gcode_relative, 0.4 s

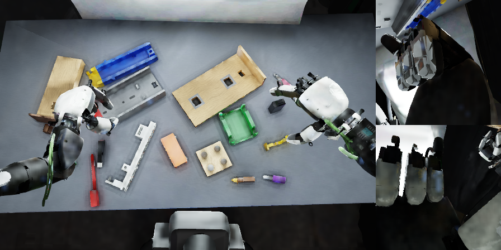R 412 -218 122, -8 80 -59, -90 -32 -31, 100, tips 33 135 69, 34 8 81, 25 72 4, 39 72 -9, 54 69 -26. L 428 226 84, 27 -82 -50, 95 31 -1, 27, tips 30 -94 69, 31 -45 69, 17 -69 6, 32 -69 -7, 46 -70 -20. Camera 155 8 867, 29 2 -96, 0 -100 -2

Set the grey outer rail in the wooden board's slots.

T2 G91 G1 X0.4 Y-3.6 Z-12.2 A-1.3 B2.2 C2.3 S20.8
T2 M100 (thumb) 0.2 1.2 -0.4
T2 M100 (index) 0.0 -1.1 -0.4
